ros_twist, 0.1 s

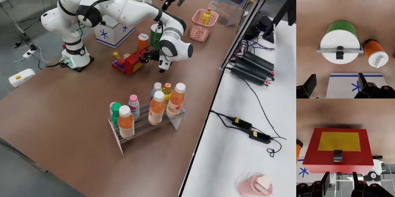R 473 -406 185, -84 13 -53, -15 -99 -1, 45. L 409 23 279, -37 1 -93, 4 -100 -2, 80. Camera 867 -1152 877, -24 54 -81, 88 47 5

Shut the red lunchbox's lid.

right_twist: {linear: {x: 0.009, y: -0.001, z: -0.033}, angular: {x: 0.06, y: 0.17, z: -0.04}}
right_gripper: {position: 0.046}
left_twist: {linear: {x: 0.000, y: 0.000, z: 0.000}, angular: {x: 0.00, y: 0.00, z: 0.00}}
left_gripper: {position: 0.080}
